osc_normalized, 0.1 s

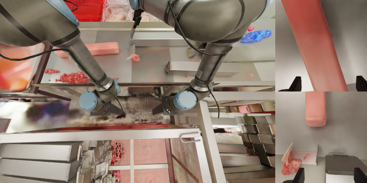R 630 18 241, -3 39 -92, 100 6 -1, 80. L 565 560 152, -5 2 -100, 98 -22 -5, 85. Camera -112 -1 768, 30 -1 -95, -1 -100 1

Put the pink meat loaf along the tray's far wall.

[-0.040, 0.147, -0.069, 0.003, -0.006, 0.005, -1.00, -0.033, 0.167, -0.024, -0.006, -0.023, 0.102, -0.96]
